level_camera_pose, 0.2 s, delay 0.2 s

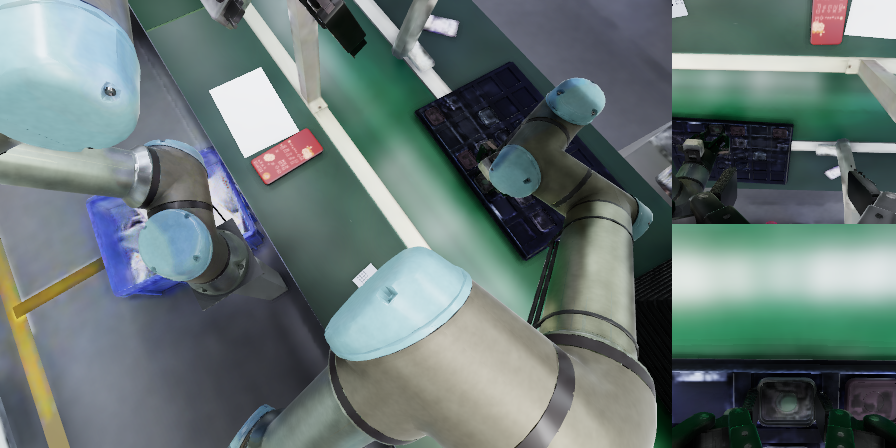R 372 738 312, 0 100 0, -49 0 87, 47. L 4 339 364, 42 87 24, -54 3 84, 88. Camera 765, 0 96 27, 100 0 0
R593684328500600500451500587047 L501585341542587524446503584088

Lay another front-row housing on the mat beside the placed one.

R593680328500600500451500587008
